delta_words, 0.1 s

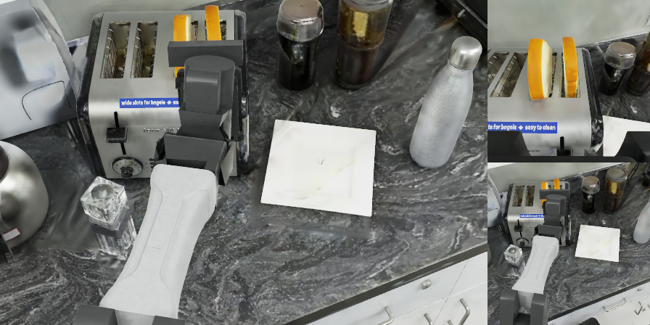R -52 711 626, -1 44 90, 100 -1 1, 33. Camera 905, -1 79 61, 100 1 0

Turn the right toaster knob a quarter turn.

R right 6 down 11 near 28 tipaway 6 ccw 1 tipright 6 open 4
